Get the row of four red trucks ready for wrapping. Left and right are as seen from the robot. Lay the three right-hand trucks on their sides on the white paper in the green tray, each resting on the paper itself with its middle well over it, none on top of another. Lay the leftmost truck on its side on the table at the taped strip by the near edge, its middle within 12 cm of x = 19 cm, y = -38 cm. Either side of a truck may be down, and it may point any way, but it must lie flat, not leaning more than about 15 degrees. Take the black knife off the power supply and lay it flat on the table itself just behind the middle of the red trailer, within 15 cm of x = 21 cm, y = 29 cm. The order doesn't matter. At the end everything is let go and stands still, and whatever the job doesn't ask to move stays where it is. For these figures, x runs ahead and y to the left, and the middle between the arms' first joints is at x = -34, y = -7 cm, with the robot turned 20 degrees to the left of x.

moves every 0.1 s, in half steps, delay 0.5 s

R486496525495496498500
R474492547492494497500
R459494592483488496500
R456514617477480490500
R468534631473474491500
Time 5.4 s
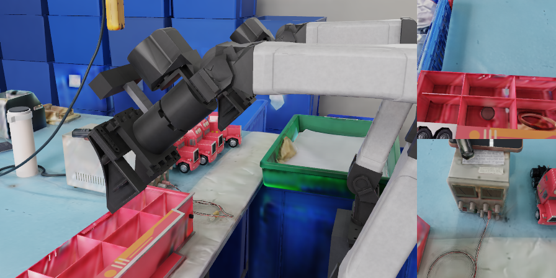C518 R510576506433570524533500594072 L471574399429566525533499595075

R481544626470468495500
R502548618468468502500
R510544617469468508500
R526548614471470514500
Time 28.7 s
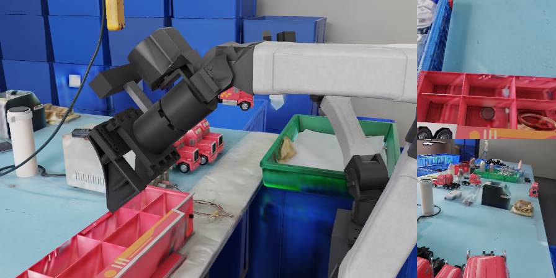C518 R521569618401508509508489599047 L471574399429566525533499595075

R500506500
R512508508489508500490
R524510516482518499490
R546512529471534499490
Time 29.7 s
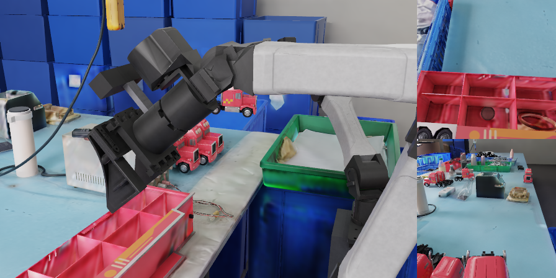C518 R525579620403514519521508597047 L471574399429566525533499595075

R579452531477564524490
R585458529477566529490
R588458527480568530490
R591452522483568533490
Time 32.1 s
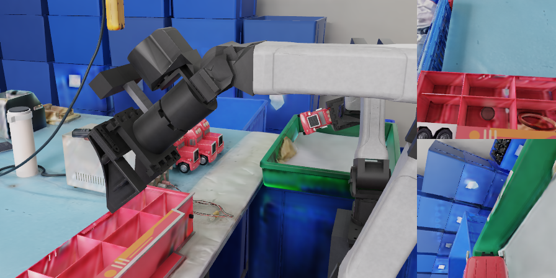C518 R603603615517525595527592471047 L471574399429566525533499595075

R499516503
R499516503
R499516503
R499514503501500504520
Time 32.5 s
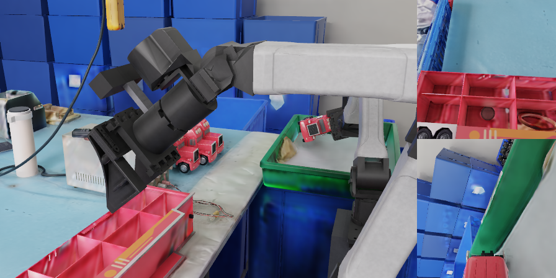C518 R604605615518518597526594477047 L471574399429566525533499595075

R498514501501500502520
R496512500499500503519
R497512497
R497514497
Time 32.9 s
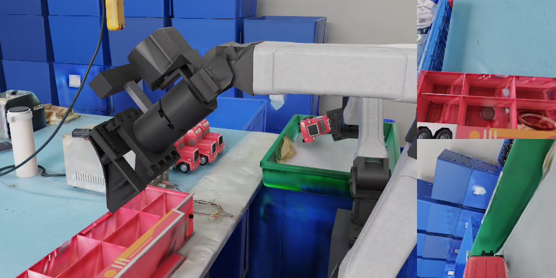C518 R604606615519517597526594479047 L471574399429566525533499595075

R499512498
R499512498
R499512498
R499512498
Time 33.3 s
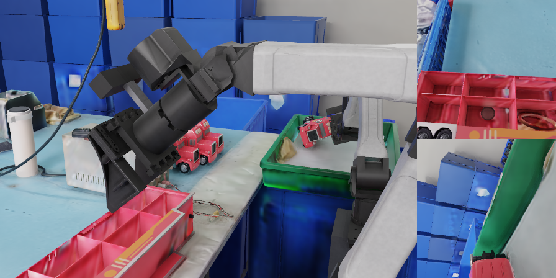C518 R604606616519515597524595481067 L471574399429566525533499595075

R499510498
R499508498
R499508498
R499508498
R499508498
R499506498
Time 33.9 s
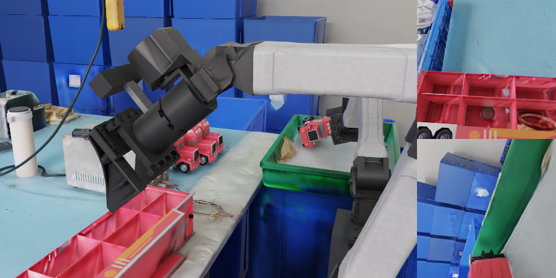C518 R604606616519515597524595480067 L471574399429566525533499595075

R499506498
R499504498
hold
hold
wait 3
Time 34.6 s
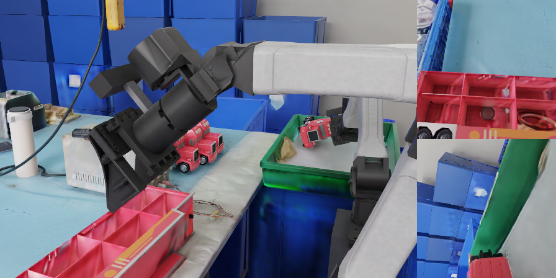C518 R604607615519517597524595479067 L471574399429566525533499595075

R501496502
R501496502
hold
R501496502
hold
R494494474
R489494446
R483476419
R479432416512500497500
R469374439516498496500
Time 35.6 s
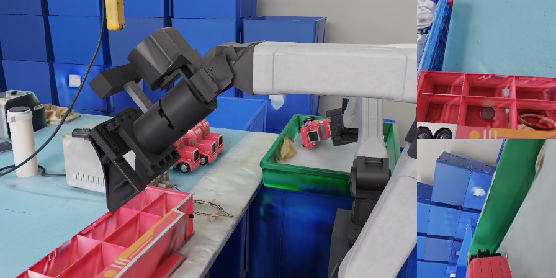C518 R604608615519517597524595478067 L471574399429566525533499595075

R461334466519496494500
R431342493510484483500
R409388500493474473500
R396462514475462458500
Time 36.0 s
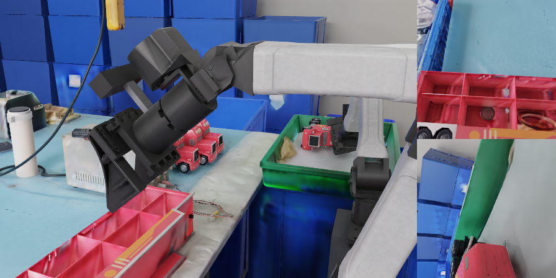C518 R602613603519526595522593470066 L471574399429566525533499595075

R393508517465456449500
R391530513467448444500
R385534509471442443500
R383538504475436443500
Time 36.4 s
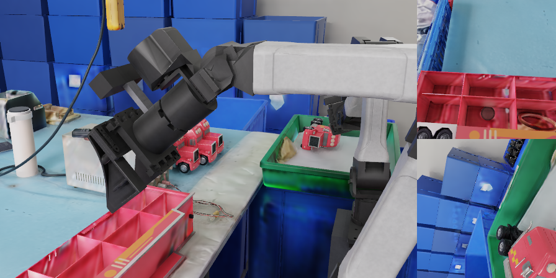C518 R593588599513514598530594482066 L471574399429566525533499595075

R380542496477434442500
R381536487480432445500
R381530483485430446500
R385522477490428448505
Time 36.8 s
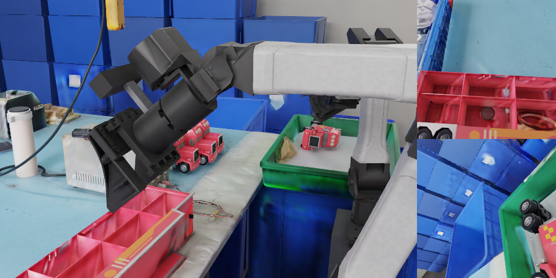C518 R576587603496525597556581481066 L471574399429566525533499595075

R387520472493426449505
R390518462496424452505
R390516458499422453500
R392514451500422457500
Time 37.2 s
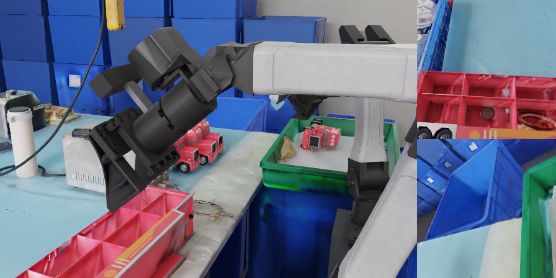C518 R561591604477536590576564494066 L471574399429566525533499595075

R393510448503420458500
R396506440506420461500
R399504435507418465500
R403502429509418468500
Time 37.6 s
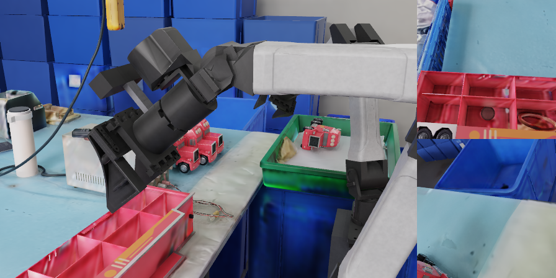C518 R543593601457546578587544522070 L471574399429566525533499595075

R406500428510418472500
R418498429510424477500
R428496432510432481500
R448498445507446486500
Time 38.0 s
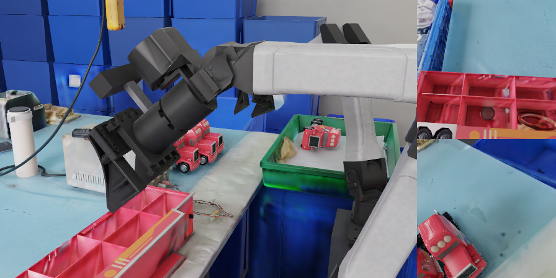C518 R525593593439555557577524559070 L471574399429566525533499595075

R461498455504456490500
R477500470501472493500
R485500484501482497500
R489498489500488500500
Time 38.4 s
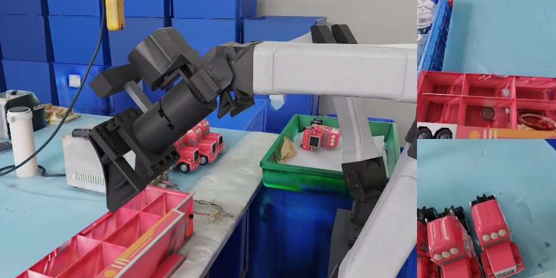C518 R511592584429561536552512584070 L471574399429566525533499595075

R489496494501492502500
R489494494501494502500
R488494496
R490494496
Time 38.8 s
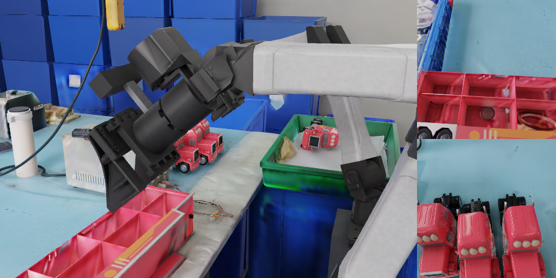C518 R508592579427564526539508592070 L471574399429566525533499595075

R490494497
R495496498
hold
hold
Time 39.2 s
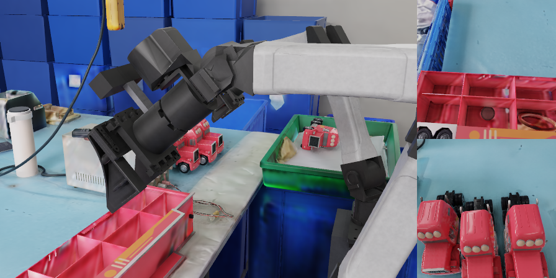C518 R507592579427564524538508592070 L471574399429566525533499595075

hold
R489498522
R476496542503500503500
R459498570507500506500
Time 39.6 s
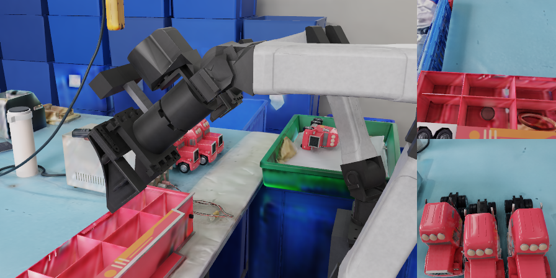C518 R506592578426563523536508593070 L471574399429566525533499595075

R454502579509500505500
R454508583509502505500
R456512578509502505500
R465524563506502504500
R472536554503502503500
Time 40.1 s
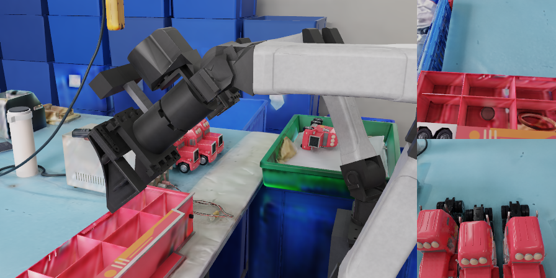C518 R502591585425561524536507593070 L471574399429566525533499595075

R485550532
R494556517
R499552509
R499550509
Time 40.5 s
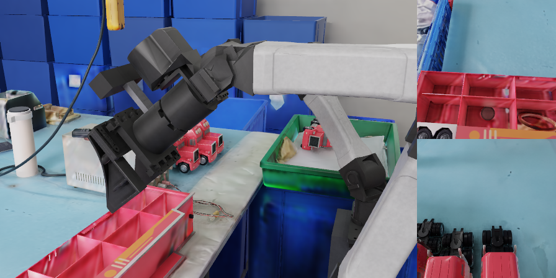C518 R493592599422556528535502594070 L471574399429566525533499595075

R498538512
R496522512504502505500
R495504515507502506500
R497502514506502504500
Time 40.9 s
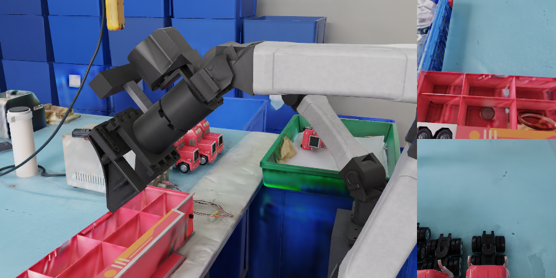C518 R492598602423557528535502594070 L471574399429566525533499595075

R498502512506502504500
R499504509
R500504506
R500492506
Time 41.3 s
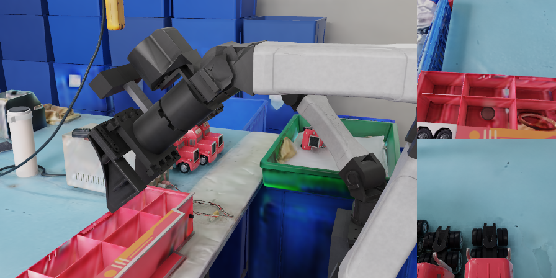C518 R492604602423558527535503594070 L471574399429566525533499595075

R499478509
R499476509
R501478504
R503480503
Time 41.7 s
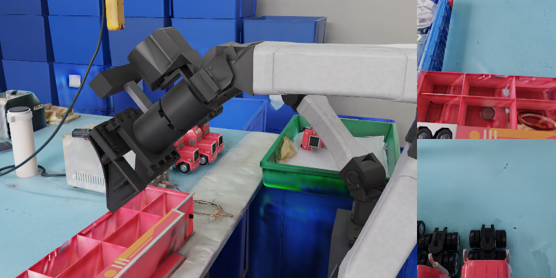C518 R492607602423558527535503594070 L471574399429566525533499595075

R503482501
R503484501
R502484499
R502484499
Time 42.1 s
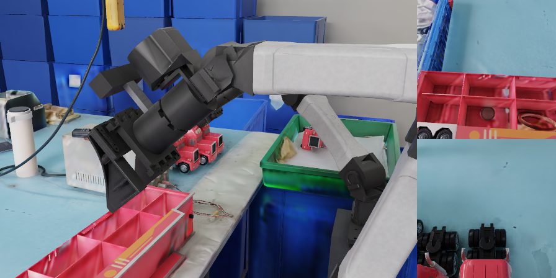C518 R491606603422556528535502594070 L471574399429566525533499595075

R500484500
R502488499
R502494499
hold
R502504499
R502506499
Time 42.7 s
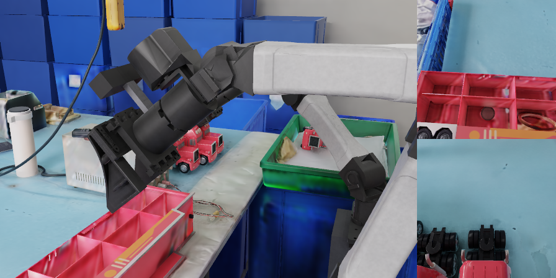C518 R491605603422556529535501594070 L471574399429566525533499595075

R502506499
R500506500
R500506500
R500506496497500499460
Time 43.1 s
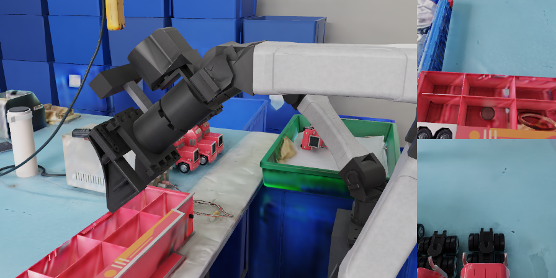C518 R491604603422555529535501594070 L471574399429566525533499595075

R500506494497500499460
R500506494497500499471
R500506496499500498481
R501506497499500498481
R501506497499500498481
R503488497
R504468499499500496490
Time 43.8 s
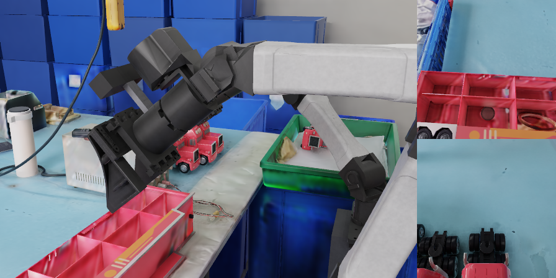C518 R491604603422555529535501593048 L471574399429566525533499595075

R515424494
R522384491503500501490
R528386489506500504490
R539406480503500503490
R543422478
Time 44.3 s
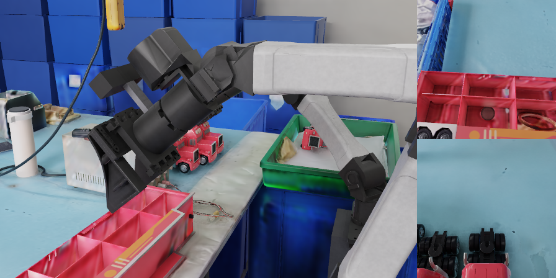C518 R491603602422556529536502593048 L471574399429566525533499595075

R539422484506498504490
R526438490509496505490
R512456493507496506490
R504474494506494504490
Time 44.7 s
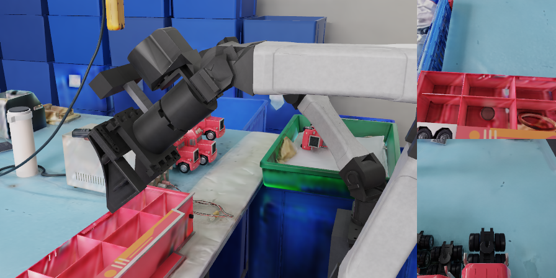C518 R493588601422555529536501593048 L471574399429566525533499595075

R501486497503494503490
R501488497503494503490
R499486498503494503490
R500484500506494504490
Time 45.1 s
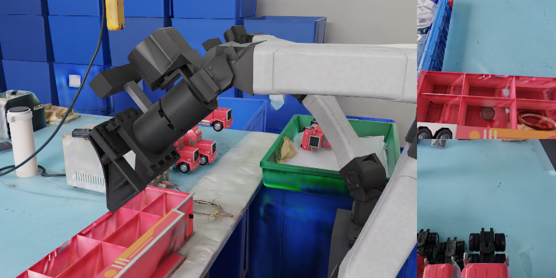C518 R498580599423555532538501592048 L471574399429566525533499595075

R500486500505496502490
R501486502505496502490
R501486502
R501488502
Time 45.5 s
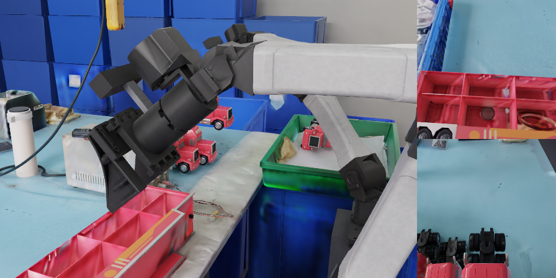C518 R498580599422555531538501593048 L471574399429566525533499595075

R501488502
R498488501
R498492501
R498496501
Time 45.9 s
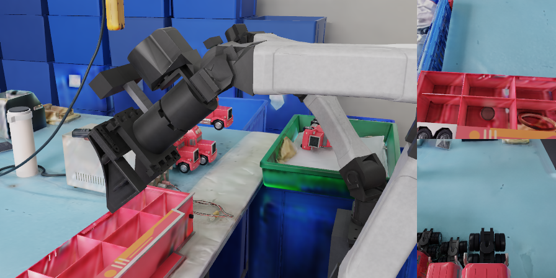C518 R498580599422554530536501593048 L471574399429566525533499595075

hold
hold
hold
R520500518507510495490
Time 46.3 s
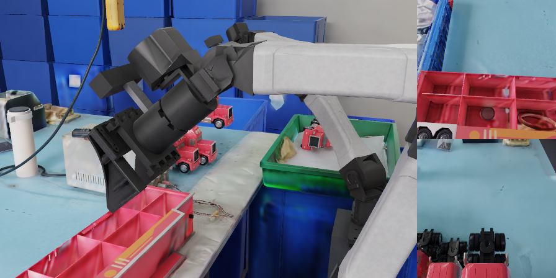C518 R498579599421554530535500594048 L471574399429566525533499595075

R544500534515518490490
R590498559525532477490
R628498584537544468490
R659494596543552461490
R673494594545556456490
R676490580543558452490
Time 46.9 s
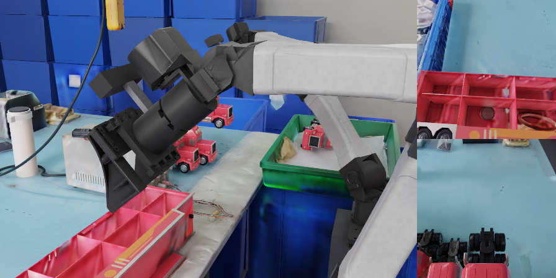C518 R499578598422554531536499593048 L471574399429566525533499595075

R675488566543556451490
R676486548539556448490
R682482535537556447490
R688478522534558445490
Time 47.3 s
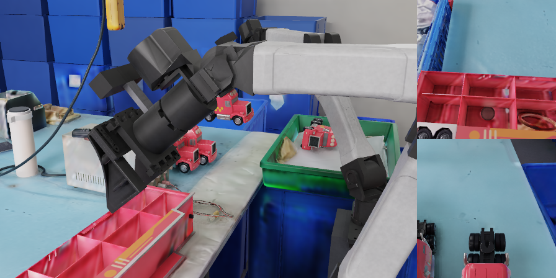C518 R517578606436559549550483585048 L471574399429566525533499595075

R691474508532560446490
R690474491528560446490
R687472477525560445490
R682472460521560444490
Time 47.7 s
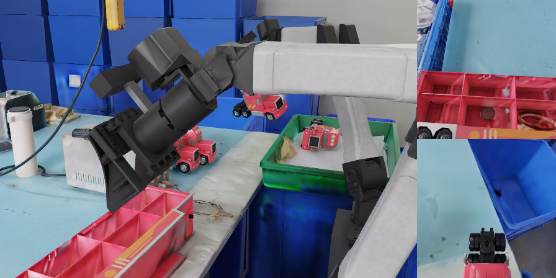C518 R545577611467560573562455564048 L471574399429566525533499595075

R679474448518562443490
R673486433514564443490
R669500422512566444490
R649536421507562448490
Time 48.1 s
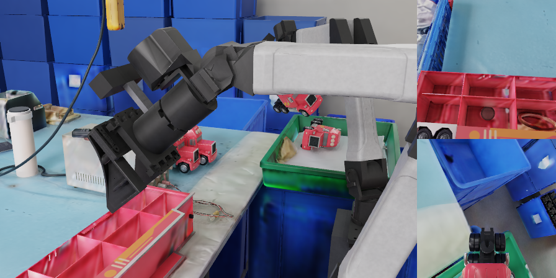C518 R571574609500555584563435543048 L471574399429566525533499595075

R633566423504560451490
R592604446502546462490
R559626465503532471490
R534624482505522481490
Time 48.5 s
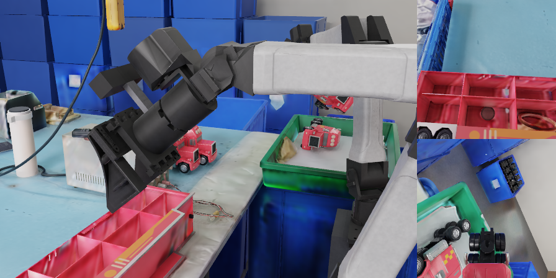C518 R595572599533545583554419522048 L471574399429566525533499595075

R522626489503516486490
R518602486501514487490
R517578484502512488490
R516548487502512488490
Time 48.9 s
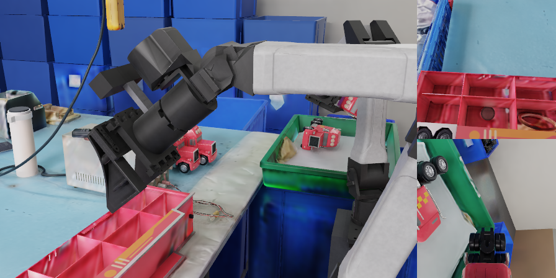C518 R610584588555538575544411513048 L471574399429566525533499595075

R515534490498512490490
R515530490496512489490
R516534487491512488490
R516538485488512487490
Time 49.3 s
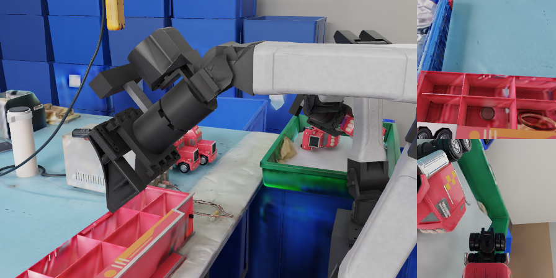C518 R611600586558535574542410510048 L471574399429566525533499595075

R517540483487512488490
R515538483485510489519
R509528486488506492519
R506514489494504496517
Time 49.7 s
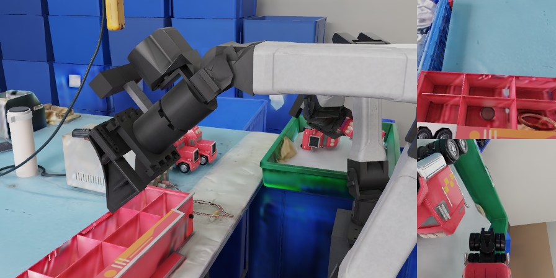C518 R611600587558531575543410504048 L471574399429566525533499595075

R501514493
R498518494
R499518496
R497516497
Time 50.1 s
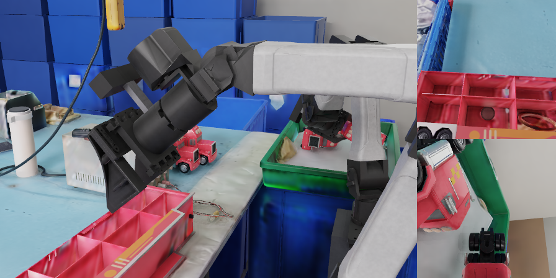C518 R613603586562532572539408506059 L471574399429566525533499595075

R497512499
R497510499
R497508499
R497508499
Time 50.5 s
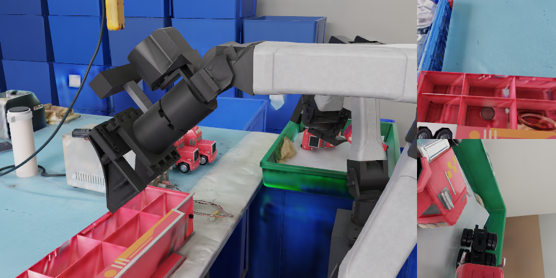C518 R614604585564530571537407506065 L471574399429566525533499595075

R498508501
R498506501
R498506501
R498504501
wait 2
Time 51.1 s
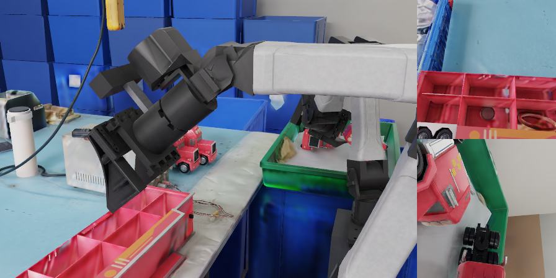C518 R614604585564531571538408506065 L471574399429566525533499595075

hold
hold
hold
R484496481
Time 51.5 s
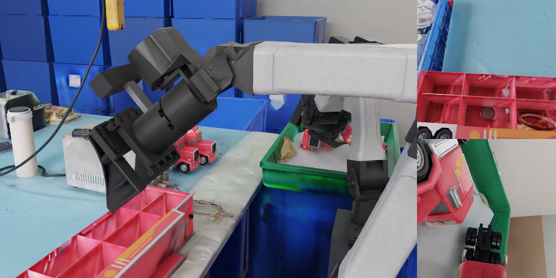C518 R613605585563532571539408508065 L471574399429566525533499595075

R465494462
R445486438
R429466425
R435416444510506498500
R447380465515508500500
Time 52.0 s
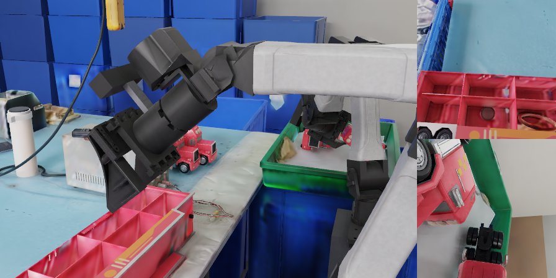C518 R613606585563533571539408508065 L471574399429566525533499595075

R450370483512504504500
R441370498508498510500
R409406515501480523500
R386444528492464533500
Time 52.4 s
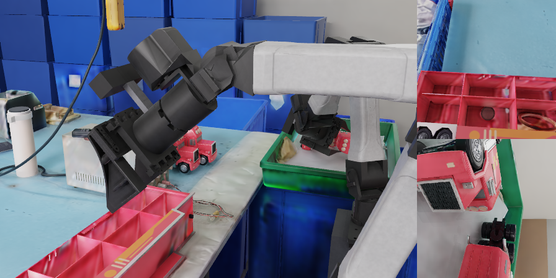C518 R603607576560536571537409515065 L471574399429566525533499595075

R365486534484452541500
R351510538480444547500
R335522534478442552505
R324532529474440553505
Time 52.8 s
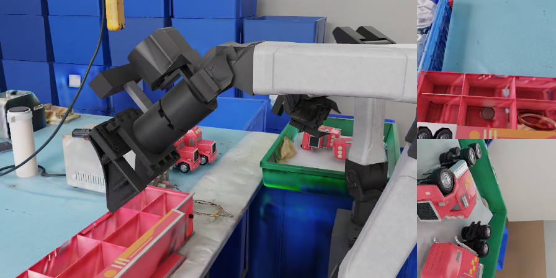C518 R595592576559535573540409512065 L471574399429566525533499595075

R318532513470438555505
R313524501468438556500
R313512484468440556500
R310506472467442556500
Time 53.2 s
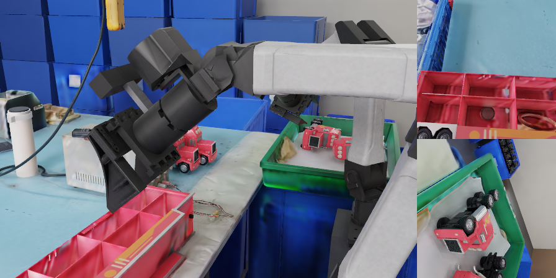C518 R574589582531551580553421530066 L471574399429566525533499595075

R312498455464442555500
R315494441461442554500
R324486426458444551500
R333480416457444549500
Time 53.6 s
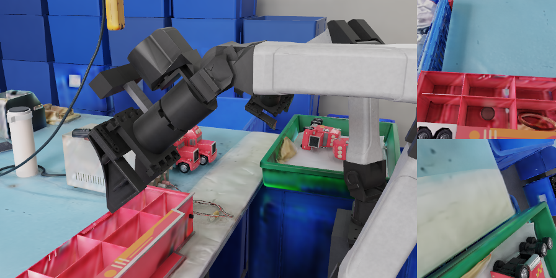C518 R550595584495566575558441556069 L471574399429566525533499595075

R354474414460450544505
R374470417462456541505
R405470428470466532500
R425470442475472525500
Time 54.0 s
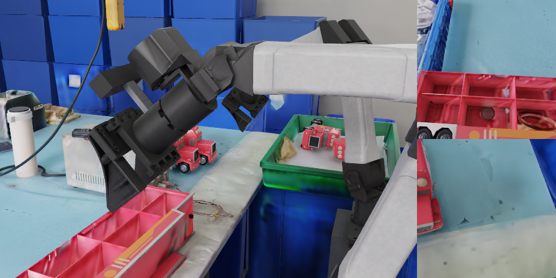C518 R525597578460573556552467579069 L471574399429566525533499595075

R450474460486482519500
R464478475492488512500
R474480484497492510500
R477480490500494506500
